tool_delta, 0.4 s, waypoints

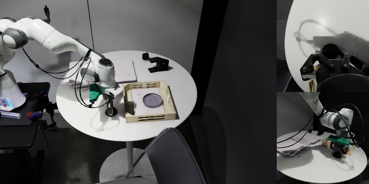R -163 1001 1002, 0 100 0, -10 0 99, 72. Camera 1006, 0 65 76, 100 0 0

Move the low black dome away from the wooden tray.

R501499484501500500460
